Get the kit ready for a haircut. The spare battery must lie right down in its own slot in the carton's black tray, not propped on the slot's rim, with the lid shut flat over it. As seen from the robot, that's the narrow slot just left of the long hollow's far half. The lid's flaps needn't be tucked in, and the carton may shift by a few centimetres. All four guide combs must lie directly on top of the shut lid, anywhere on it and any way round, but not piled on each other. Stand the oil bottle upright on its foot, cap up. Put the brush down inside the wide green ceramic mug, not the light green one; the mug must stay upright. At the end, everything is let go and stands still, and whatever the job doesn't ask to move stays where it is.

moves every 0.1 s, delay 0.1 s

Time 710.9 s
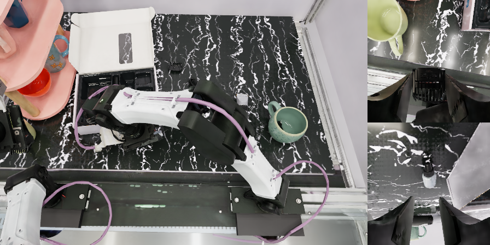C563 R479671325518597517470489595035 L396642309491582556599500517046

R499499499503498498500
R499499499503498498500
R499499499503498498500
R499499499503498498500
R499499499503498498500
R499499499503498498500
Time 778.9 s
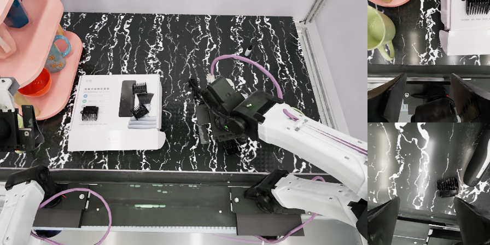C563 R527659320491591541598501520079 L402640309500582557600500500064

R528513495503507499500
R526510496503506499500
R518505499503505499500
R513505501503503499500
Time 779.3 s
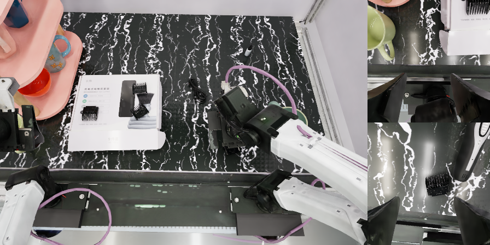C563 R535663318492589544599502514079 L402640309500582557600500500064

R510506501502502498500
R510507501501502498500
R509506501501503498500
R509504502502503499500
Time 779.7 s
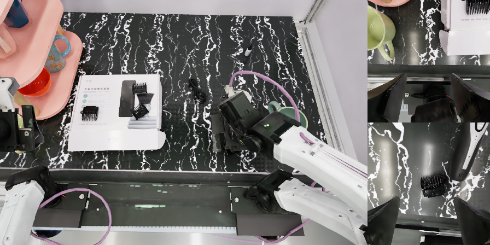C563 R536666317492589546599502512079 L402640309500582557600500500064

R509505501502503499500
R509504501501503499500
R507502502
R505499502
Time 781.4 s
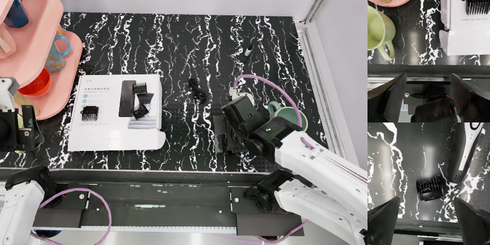C563 R538668317493588547600503509079 L402640309500582557600500500064

R503499499
R502499498
R502499498
R502499498
R502499498
R502499498
R502499499
hold
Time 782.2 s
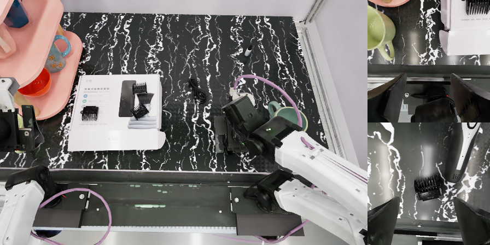C563 R539669317494588547600502509079 L402640309500582557600500500064

R500498501
R499498501
R499498501
R497505501503501501500
R495511502505501501500
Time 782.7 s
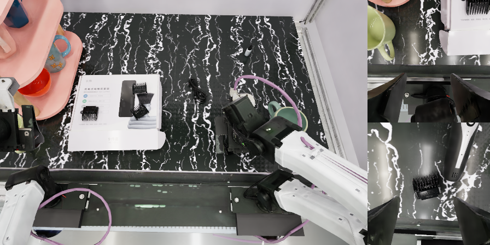C563 R539669317495588546600501509079 L402640309500582557600500500064

R495519502507502502500
R494523502509502503500
R495520504507503502500
R495516505505503502500
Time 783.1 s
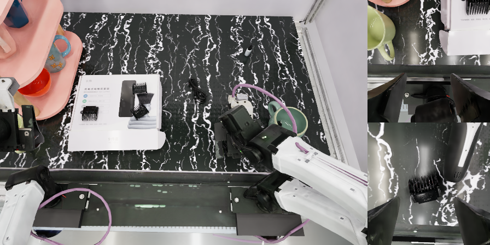C563 R540676315497587549599498510079 L402640309500582557600500500064

R494511507504503503500
R494511505503502503500
R495510504503502503500
R495510503502502503500
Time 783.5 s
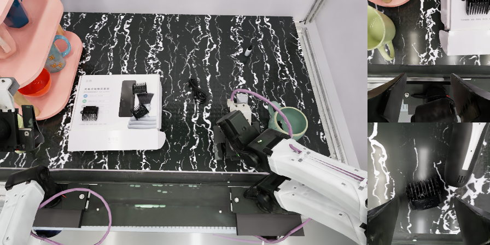C563 R540679316498586550600497508079 L402640309500582557600500500064

R496509502502501502500
R498508499
R500508496499501501460
R501508494499501500460
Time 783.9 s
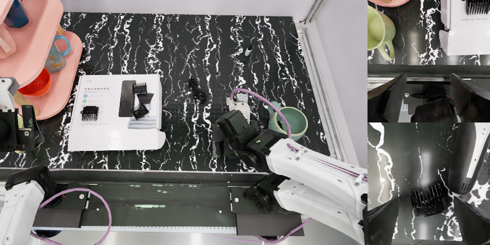C563 R539679318496585553600499508074 L402640309500582557600500500064

R502508494498501500460
R502508494498500499460
R502508494498500500460
R502508494498500500460
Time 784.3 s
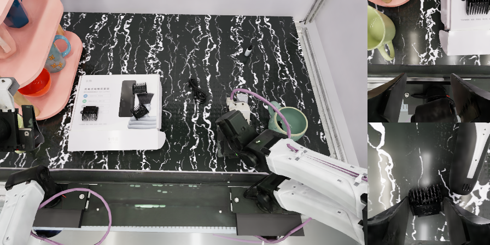C563 R538679318496585553600500507048 L402640309500582557600500500064

R499489496500498501490
R496470498501496503490
R489456499500492502490
R479445502500489502490
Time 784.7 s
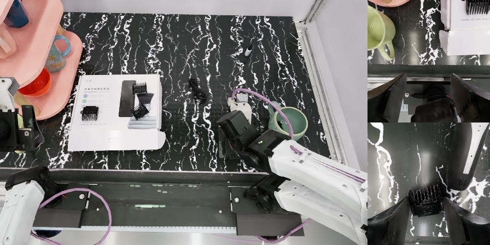C563 R539676318496584554600500508048 L402640309500582557600500500064

R469457502497486500490
R462473498494484498490
R465487496493486498490
R461489500495487500490
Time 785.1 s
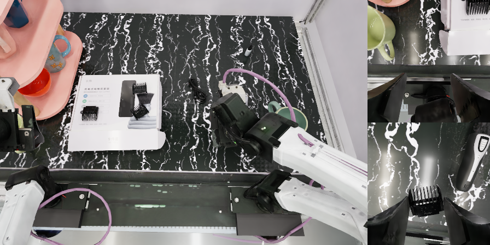C563 R530662321490584554598500519048 L402640309500582557600500500064

R457487504498488502490
R449483508501487505490
R455486507501489505490
R454486508501489505490
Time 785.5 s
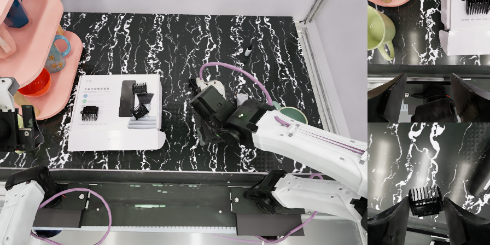C563 R520660322488586549596497529048 L402640309500582557600500500064

R451484510501489506490
R443482511501487506490
R453485508501489506490
R453486507501489506490
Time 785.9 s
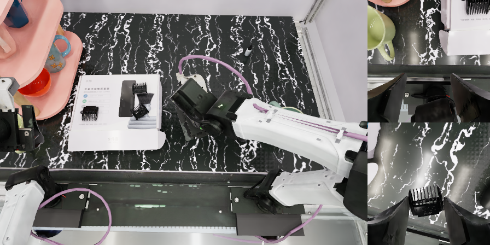C563 R509657325483586548593497537048 L402640309500582557600500500064

R452485506500488505490
R445484508500487505490
R441483508500485505490
R444484506499485504490
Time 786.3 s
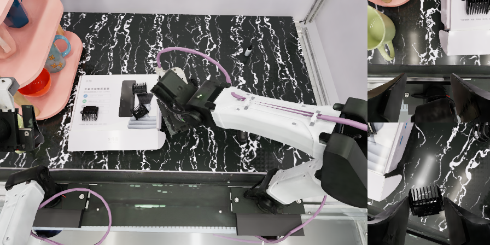C563 R497655329479586547589498545048 L402640309500582557600500500064

R445485505499485504490
R446485504499485503490
R448486503498485503490
R448486502498485502490
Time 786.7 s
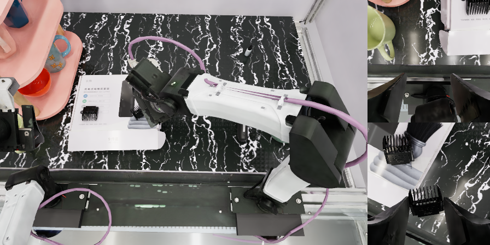C563 R482651333472585544584499555048 L402640309500582557600500500064

R462489499498488502490
R462489498498488502490
R461489497498487502490
R451486501498486502490
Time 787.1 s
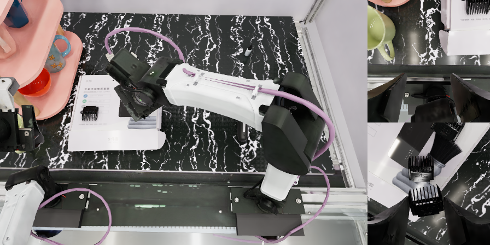C563 R471648336468585542578499562048 L402640309500582557600500500064

R459489498498488502490
R461491496498487501490
R461492495497486501490
R454490498497485501490
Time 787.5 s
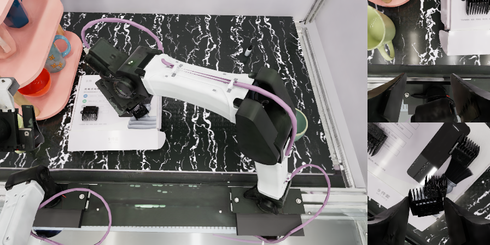C563 R459645340464585538572499570048 L402640309500582557600500500064

R451501499498482502490
R455513496498480502490
R470530492497481501490
R480535490497483501490
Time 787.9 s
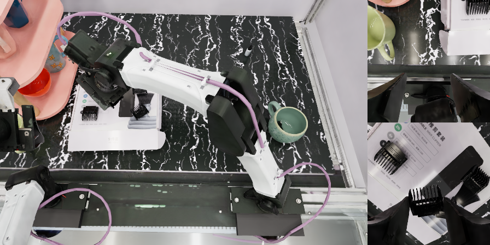C563 R448647343460585534563499577048 L402640309500582557600500500064

R484532491497485503490
R486527493498488504490
R486523495499490505490
R487521496499492505490
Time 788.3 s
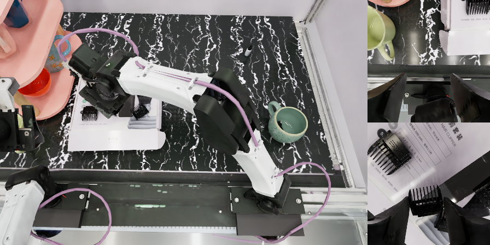C563 R447657341460587528555499584048 L402640309500582557600500500064

R488519497499493505490
R488515497499494505490
R489514497499495505490
R490513497499495505490
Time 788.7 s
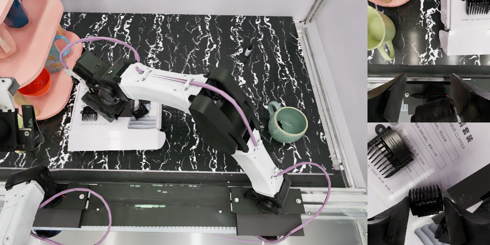C563 R446662341458587526551499586048 L402640309500582557600500500064

R491507498499496505490
R494502499499497504490
R496503498499498503490
R497503498499498503490
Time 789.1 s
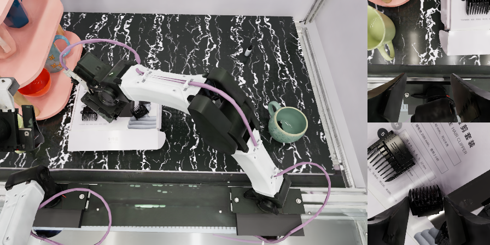C563 R445663341456586527550499587048 L402640309500582557600500500064

R497503498499498503490
R497503497498498503490
R497503497498498503490
R497503496498498502490
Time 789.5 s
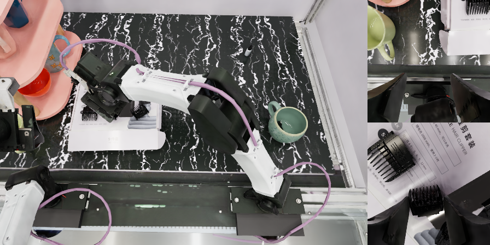C563 R444663341455585527550499587048 L402640309500582557600500500064

R497503497498498502490
R497503497498498502490
R497503496498498502490
R497503496498498502490
R497503497498498502490
R497503496498498502490
R497503496498498502490
R497503496498498502520
R497503497498498502520
R497503496498498502519
R497503496498498502500
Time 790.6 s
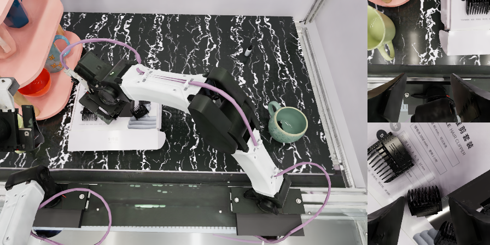C563 R445662342455585527550499586065 L402640309500582557600500500064

R497503495498498502500
R497503495498498502500
R497503495498498502500
R496480495500498504500
R496457496501498506500
R505447492500498504500
R515438488500499503500
R521437485501499504500
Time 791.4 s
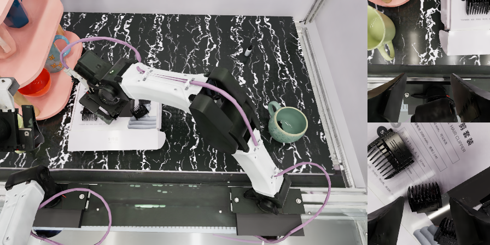C563 R446660341456586526550499587066 L402640309500582557600500500064

R523444484502499504500
R523459485501500502500
R523476486
R518487489
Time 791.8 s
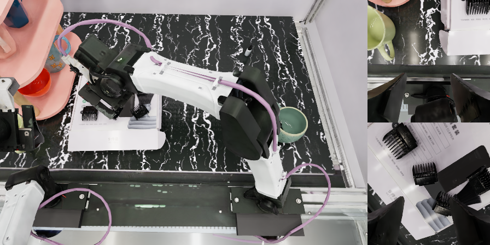C563 R451646338453584527550500587066 L402640309500582557600500500064

R516489490
R513485491
R511481492
R510478493501500502500
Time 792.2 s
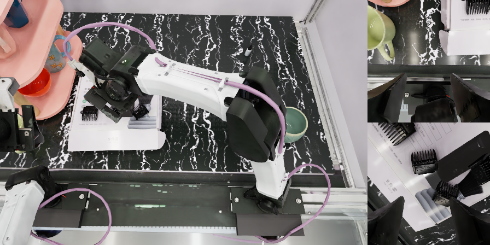C563 R456647335457586525550500587066 L402640309500582557600500500064

R510479493
R510481493
R510483494
R508484495
